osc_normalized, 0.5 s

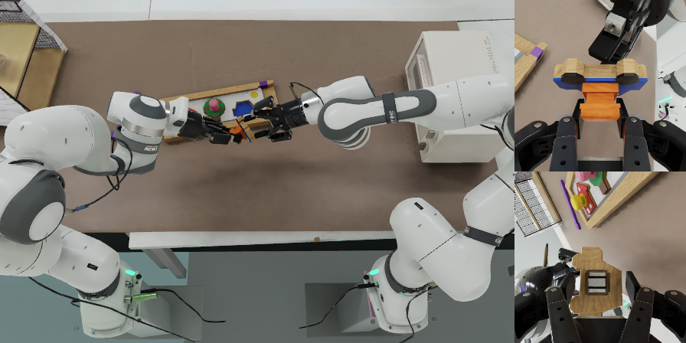R 379 -2 146, -3 89 -46, -40 -44 -81, 62. L 356 44 138, 0 -87 -48, -78 -30 55, 36. Camera -241 -13 1200, 42 0 -91, -1 -100 0

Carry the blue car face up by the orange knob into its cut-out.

[-0.009, -0.358, 0.119, -0.160, 0.004, -0.001, -0.41, 0.036, 0.113, 0.072, 0.063, -0.133, -0.035, 1.00]
